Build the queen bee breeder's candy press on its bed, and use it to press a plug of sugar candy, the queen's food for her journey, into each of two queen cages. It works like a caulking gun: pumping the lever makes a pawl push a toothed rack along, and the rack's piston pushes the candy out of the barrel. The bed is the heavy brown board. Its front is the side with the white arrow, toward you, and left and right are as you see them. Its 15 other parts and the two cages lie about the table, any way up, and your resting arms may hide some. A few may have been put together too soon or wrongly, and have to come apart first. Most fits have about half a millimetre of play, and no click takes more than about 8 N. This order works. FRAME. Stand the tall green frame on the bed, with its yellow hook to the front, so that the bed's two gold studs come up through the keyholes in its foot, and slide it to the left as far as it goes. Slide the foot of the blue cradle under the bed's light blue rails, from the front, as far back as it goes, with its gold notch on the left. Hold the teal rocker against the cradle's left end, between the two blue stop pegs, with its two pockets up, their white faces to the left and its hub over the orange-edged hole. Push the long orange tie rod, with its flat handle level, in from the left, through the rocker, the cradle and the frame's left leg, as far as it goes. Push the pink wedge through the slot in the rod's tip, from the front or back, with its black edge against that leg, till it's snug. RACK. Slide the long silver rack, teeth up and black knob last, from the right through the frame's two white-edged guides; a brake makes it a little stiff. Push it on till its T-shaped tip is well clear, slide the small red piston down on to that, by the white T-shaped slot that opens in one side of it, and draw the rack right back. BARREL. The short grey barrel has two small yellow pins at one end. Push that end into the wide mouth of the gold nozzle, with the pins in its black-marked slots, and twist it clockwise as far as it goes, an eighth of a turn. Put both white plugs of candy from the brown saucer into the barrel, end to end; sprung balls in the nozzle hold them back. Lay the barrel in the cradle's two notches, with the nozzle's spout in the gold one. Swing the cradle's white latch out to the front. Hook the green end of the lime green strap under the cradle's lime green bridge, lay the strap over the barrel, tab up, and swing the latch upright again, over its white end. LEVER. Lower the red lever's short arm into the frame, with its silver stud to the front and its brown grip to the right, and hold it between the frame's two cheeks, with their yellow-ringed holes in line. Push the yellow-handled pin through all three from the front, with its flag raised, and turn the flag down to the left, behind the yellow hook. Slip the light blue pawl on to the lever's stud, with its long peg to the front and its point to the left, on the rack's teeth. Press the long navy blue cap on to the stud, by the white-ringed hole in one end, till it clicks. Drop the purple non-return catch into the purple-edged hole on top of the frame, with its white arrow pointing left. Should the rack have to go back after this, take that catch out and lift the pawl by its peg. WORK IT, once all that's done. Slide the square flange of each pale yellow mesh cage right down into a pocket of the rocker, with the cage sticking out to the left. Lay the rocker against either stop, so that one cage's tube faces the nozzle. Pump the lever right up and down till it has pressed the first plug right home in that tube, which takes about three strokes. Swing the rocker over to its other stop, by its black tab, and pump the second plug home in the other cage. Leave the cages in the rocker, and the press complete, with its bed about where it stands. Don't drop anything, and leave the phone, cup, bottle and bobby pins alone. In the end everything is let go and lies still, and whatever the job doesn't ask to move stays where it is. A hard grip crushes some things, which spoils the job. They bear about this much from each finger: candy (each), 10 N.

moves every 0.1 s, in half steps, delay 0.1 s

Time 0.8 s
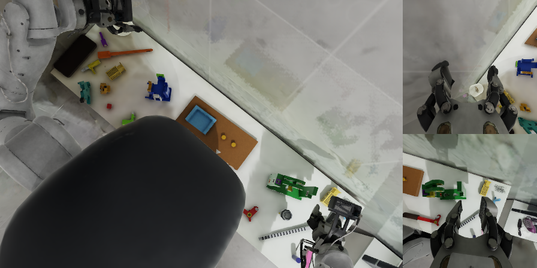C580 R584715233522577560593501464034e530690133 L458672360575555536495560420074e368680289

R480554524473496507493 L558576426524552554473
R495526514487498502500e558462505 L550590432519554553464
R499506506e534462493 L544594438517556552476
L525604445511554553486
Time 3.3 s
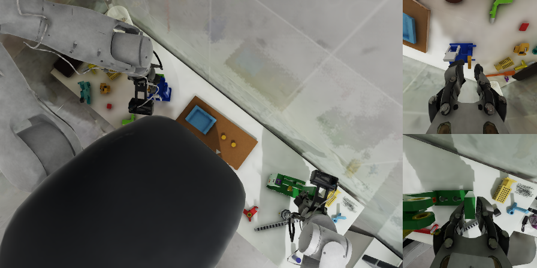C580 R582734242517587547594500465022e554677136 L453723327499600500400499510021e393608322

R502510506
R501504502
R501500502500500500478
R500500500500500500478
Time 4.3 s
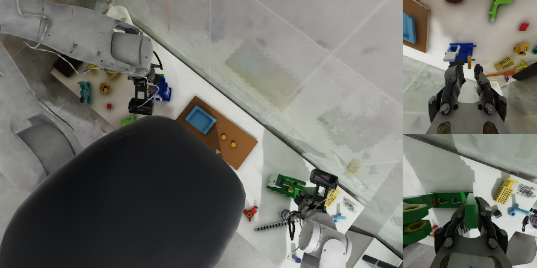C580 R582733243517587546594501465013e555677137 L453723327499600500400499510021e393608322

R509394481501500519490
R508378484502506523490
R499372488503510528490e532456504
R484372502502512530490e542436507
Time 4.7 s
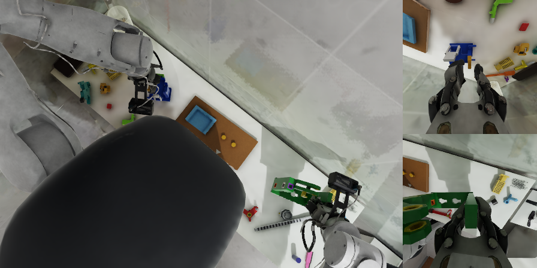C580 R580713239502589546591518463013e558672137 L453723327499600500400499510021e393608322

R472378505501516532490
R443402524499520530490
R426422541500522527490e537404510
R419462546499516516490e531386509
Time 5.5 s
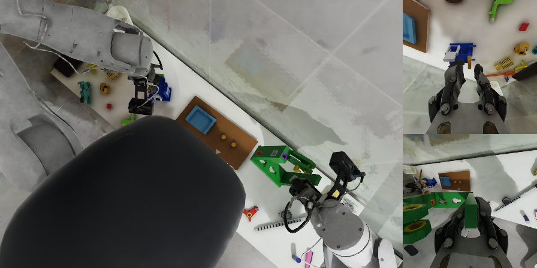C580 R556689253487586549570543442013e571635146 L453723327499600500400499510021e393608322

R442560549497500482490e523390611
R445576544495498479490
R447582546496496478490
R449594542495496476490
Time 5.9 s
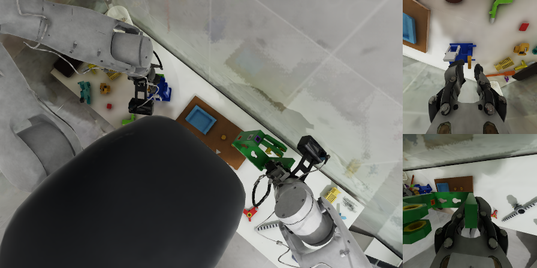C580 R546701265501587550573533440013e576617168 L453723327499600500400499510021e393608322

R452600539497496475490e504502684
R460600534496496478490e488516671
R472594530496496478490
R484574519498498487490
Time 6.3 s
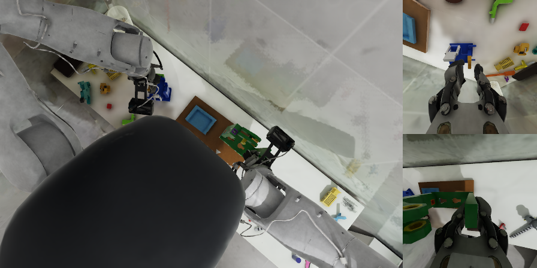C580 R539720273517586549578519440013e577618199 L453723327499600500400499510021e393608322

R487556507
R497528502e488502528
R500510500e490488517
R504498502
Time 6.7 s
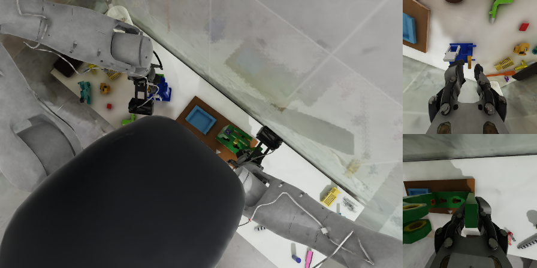C580 R537730274519586548579516441013e575623211 L453723327499600500400499510021e393608322

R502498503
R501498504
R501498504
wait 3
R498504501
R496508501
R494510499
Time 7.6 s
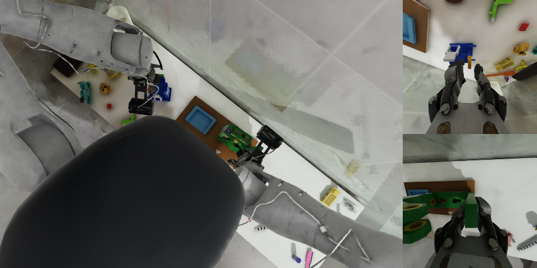C580 R537730275519585549579516441013e574622212 L453723327499600500400499510021e393608322

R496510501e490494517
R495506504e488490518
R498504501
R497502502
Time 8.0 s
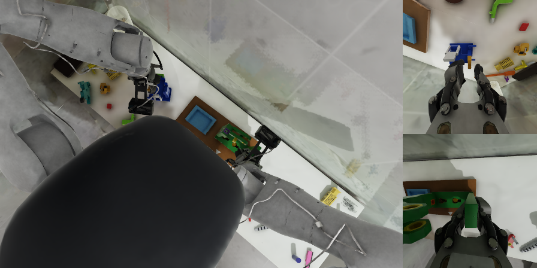C580 R536731275519585548579516441013e573622215 L453723327499600500400499510021e393608322

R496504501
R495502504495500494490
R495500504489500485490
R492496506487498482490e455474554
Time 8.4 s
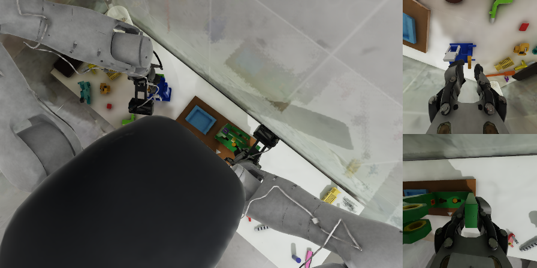C580 R536731275523586546579511440013e571622218 L453723327499600500400499510021e393608322

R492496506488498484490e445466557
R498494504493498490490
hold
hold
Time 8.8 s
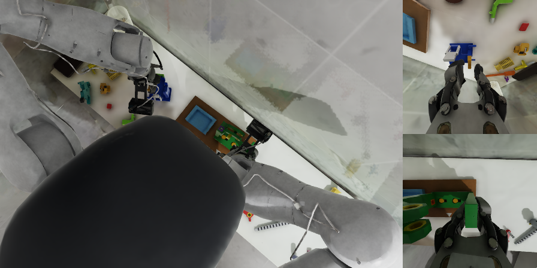C580 R535731276530586541580501440013e564618226 L453723327499600500400499510021e393608322

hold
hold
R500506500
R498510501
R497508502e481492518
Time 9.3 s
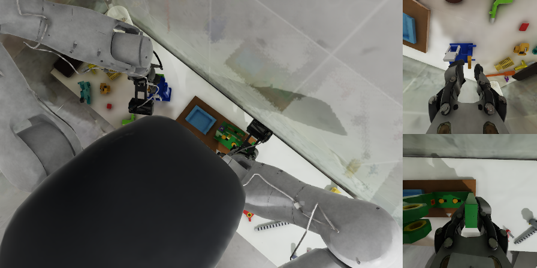C580 R535731276530587540580500440013e563618226 L453723327499600500400499510021e393608322

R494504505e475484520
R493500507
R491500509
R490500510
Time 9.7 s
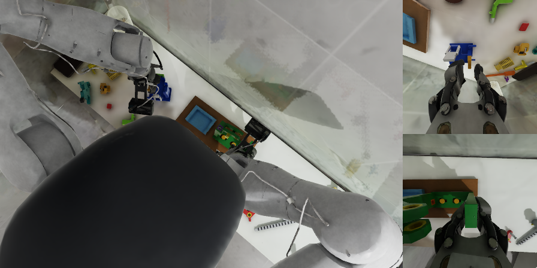C580 R533732277530587540580500440013e560616229 L453723327499600500400499510021e393608322

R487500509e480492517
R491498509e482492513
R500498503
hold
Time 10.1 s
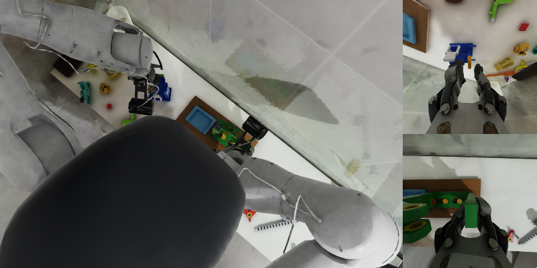C580 R532732278530587540580500440013e558615231 L453723327499600500400499510021e393608322

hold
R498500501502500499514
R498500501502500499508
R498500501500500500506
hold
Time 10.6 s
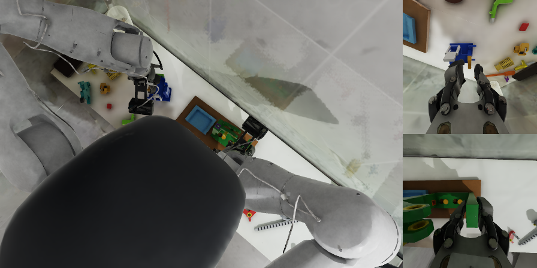C580 R532732279530586540580500440021e558615231 L453723327499600500400499510021e393608322

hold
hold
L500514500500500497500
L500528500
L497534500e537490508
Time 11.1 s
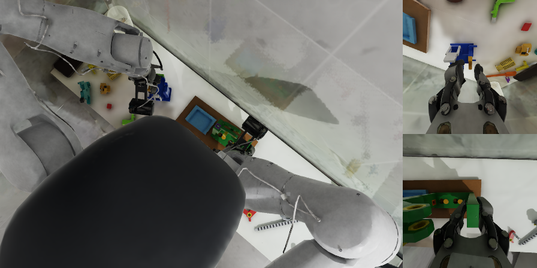C580 R532732279530586540580500440021e558615231 L453724327500600500401500510021e394608322

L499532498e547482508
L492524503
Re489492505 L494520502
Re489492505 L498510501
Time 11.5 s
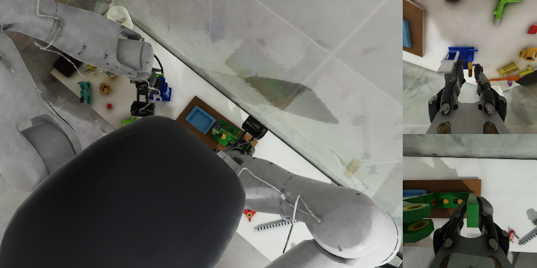C580 R532732279530586540580500440021e557615231 L453730327500600500400500510021e400607323

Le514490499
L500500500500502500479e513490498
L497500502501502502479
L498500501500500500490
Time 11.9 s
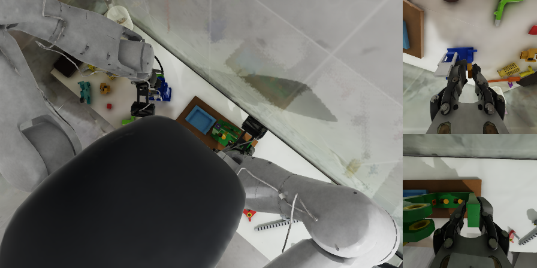C580 R532732279530586540580500440021e556614232 L453731327500600500401500511010e402606324

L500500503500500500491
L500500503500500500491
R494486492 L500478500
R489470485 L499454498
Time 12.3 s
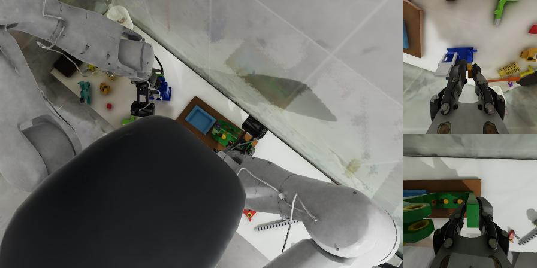C580 R532731278530587540580500440021e556613231 L453730327500600500401500510010e402605323

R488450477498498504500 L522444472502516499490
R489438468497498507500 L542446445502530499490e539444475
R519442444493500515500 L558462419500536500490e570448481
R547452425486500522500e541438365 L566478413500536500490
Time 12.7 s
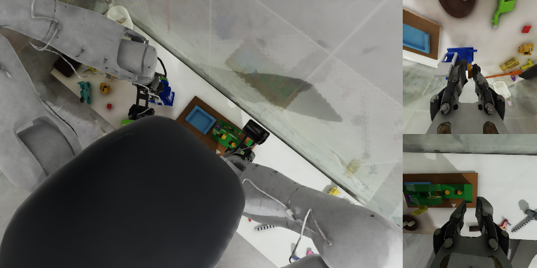C580 R530722272526589537581502441021e559606222 L458720320500600500403500523010e405598320

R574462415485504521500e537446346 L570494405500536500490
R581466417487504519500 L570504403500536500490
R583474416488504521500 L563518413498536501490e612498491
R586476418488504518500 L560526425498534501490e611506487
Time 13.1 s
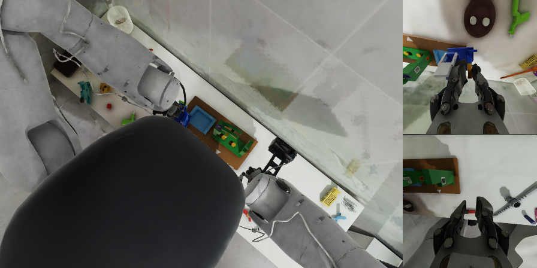C580 R543716254510596526580508441021e565597194 L472719302500600500411500546010e423596319

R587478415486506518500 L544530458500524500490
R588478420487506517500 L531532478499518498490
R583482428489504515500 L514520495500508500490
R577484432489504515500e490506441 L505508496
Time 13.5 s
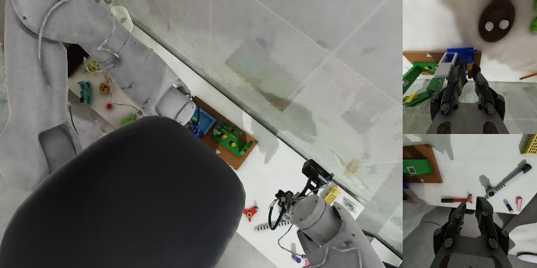C580 R559712237496599516578513439021e563594172 L480725294500600500420500559010e438598318

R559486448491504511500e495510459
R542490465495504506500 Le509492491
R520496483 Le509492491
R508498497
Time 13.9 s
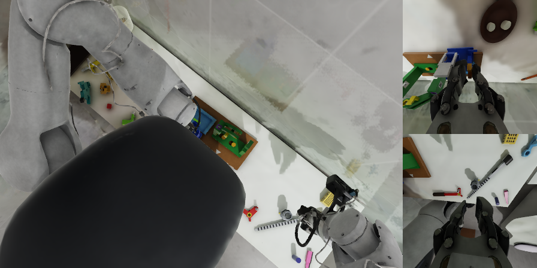C580 R569710227489599510576515437021e561595164 L480725294500600500420500560010e439598317

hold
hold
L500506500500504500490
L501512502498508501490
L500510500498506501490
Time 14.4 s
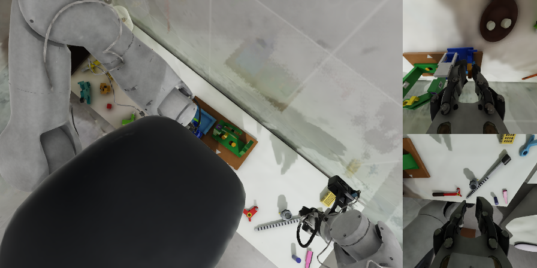C580 R569709227489599510576515436021e561595164 L481726294500600500421500561010e440598317

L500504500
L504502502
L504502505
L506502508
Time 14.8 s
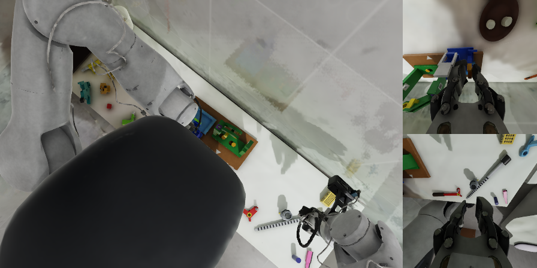C580 R569709227489599510576515436021e561595164 L481727294500600500422500563010e441598317

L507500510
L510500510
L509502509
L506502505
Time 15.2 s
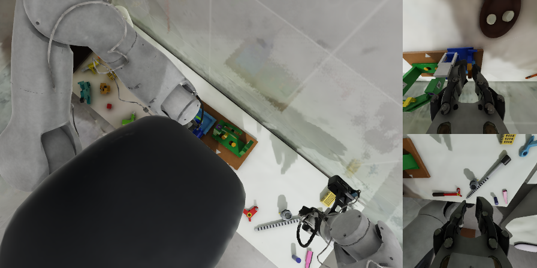C580 R569709227489599510576515436021e561595164 L482727296500600499422500563010e441598317

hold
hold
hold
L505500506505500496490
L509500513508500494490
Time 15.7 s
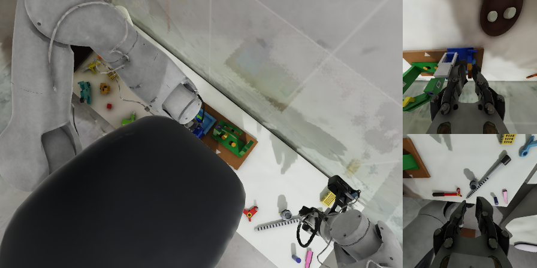C580 R569709227489599510576515436021e561595164 L483727297500600500422500563010e441599317

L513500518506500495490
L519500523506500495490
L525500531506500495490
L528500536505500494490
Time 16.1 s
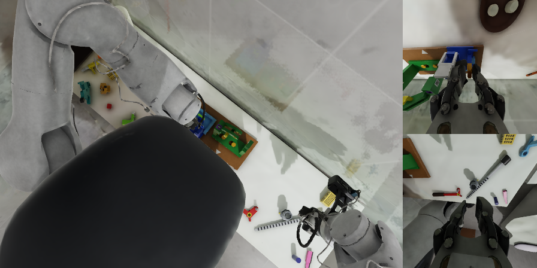C580 R569709227489599510576515436021e561595164 L484727299501600502422499563010e442599317

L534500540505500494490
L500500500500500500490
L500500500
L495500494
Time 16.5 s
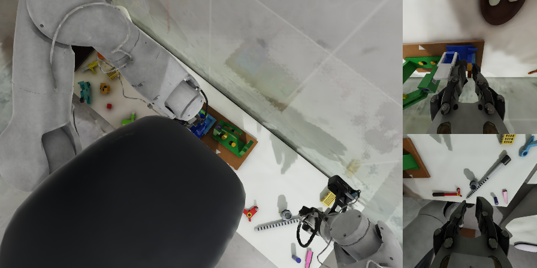C580 R569709227489599510576515436021e561595164 L486727301502600503422499563010e442599317

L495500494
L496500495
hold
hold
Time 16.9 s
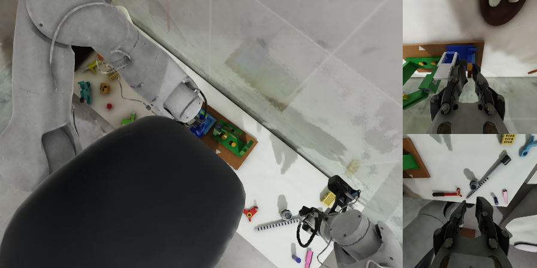C580 R569709227489599510576515436021e561595164 L485727301503600504422499563010e442599317

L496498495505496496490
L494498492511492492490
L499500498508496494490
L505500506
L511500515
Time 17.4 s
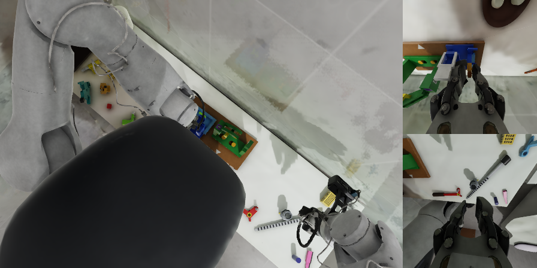C580 R569709227489599510576515436021e561595164 L485727300506599509420499560010e441599317

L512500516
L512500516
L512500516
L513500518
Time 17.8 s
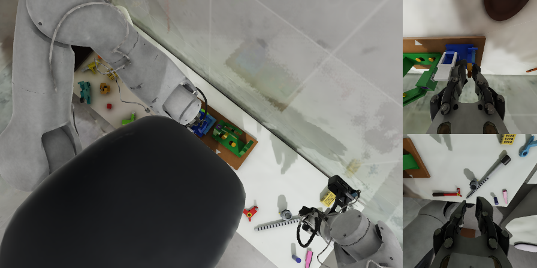C580 R569709227489599510576515437021e561595164 L487727303506599509420499560010e442599317

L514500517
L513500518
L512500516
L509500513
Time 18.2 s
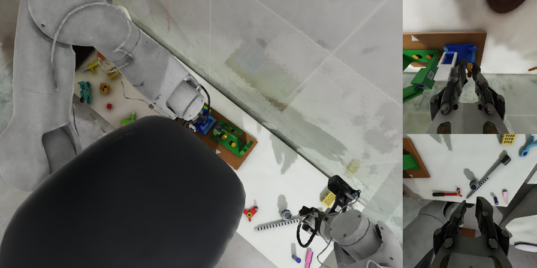C580 R569709227489599510576515437021e561595164 L489727305505600508420499560010e442599317

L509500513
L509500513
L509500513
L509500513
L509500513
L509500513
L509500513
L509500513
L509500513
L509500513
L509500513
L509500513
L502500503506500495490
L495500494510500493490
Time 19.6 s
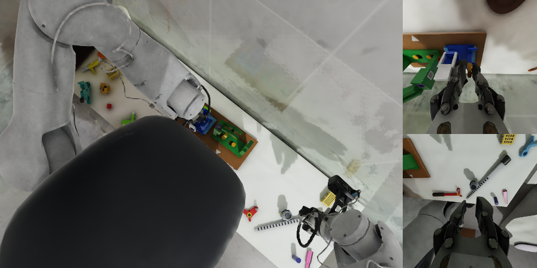C580 R569709227489599510576515437021e561595164 L489727305506599509420499560010e442599317

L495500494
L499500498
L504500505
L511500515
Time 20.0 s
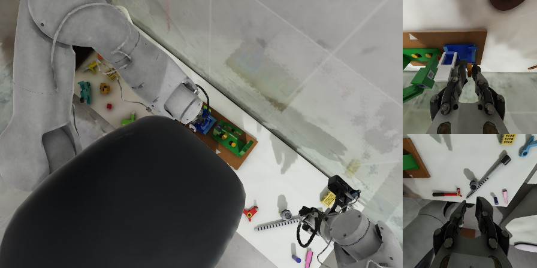C580 R569709227489599510576515437021e561595164 L489727305508599512420499560010e442599317

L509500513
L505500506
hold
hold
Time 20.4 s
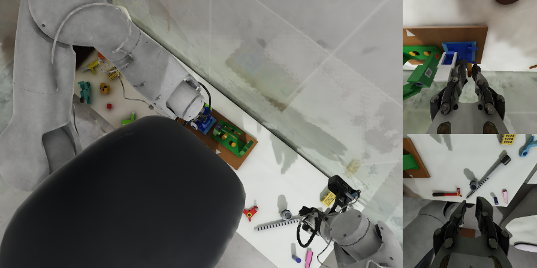C580 R569709227489599510576515437021e561595164 L490727307508599512420499560010e442599317

L501500502500500500514
L501500502500500500508
L501500502500500500506
hold
hold
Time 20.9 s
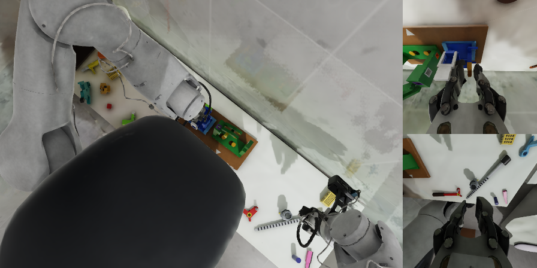C580 R569709227489599510576515437021e562596164 L490727307508599512420499560018e442599317

hold
R485514523510504507500 L499480498
R469528547519508513500 L498460497
R450546568530510521492 L491458514500486500500
R439556586538512525492 L483466532497472500500
R431562589537512528490 L468490565496450501500
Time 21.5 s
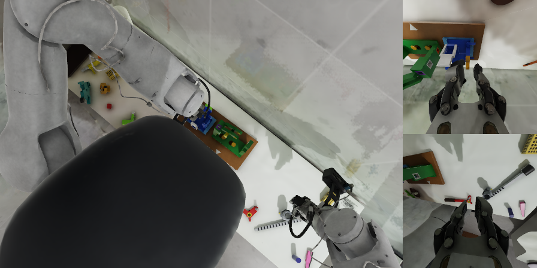C580 R563716239481594528570533437016e568604163 L489721308507599511416499555018e437596316

R431562589535512529494 L458508589493432500500e457510519
R428562589535512532489e551610527 L444518597491426501500e456516522
R428562589535512532493e544606547 L438520596492426503500
R431556579531510529500 L431520592494426502506
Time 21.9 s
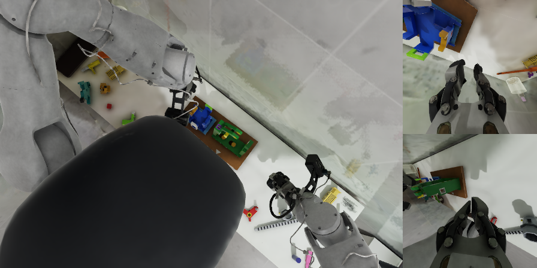C580 R550726259467576556556563446000e579624168 L479722325501600507401501510018e428597319

R430554570527508527500 L424522586494426502506
R443538551521506522500 L414524582494426502507
R452526529512504516500 L408524578494426502505
R476514515506502508500 L401526571494426502507
